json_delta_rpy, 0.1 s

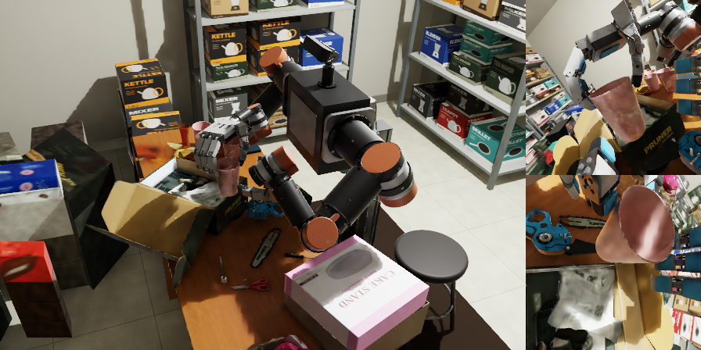R 380 -7 302, -5 22 -97, -100 -9 3, 75, tips -100 -50 145, -128 -153 145, -93 -159 142, -62 -168 138. L 340 86 287, 73 -68 -10, -68 -73 -1, 118, tips -104 44 145, -143 183 139, -111 197 138, -82 212 136. Camera 786 1472 1305, -28 -78 -56, -94 34 0

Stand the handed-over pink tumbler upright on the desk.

{"right": {"position": {"x": -1.6, "y": 2.4, "z": 1.5}, "rotation": {"roll": -0.1, "pitch": -0.1, "yaw": 0.4}, "grip": 0.52}, "left": {"grip": 0.83}}
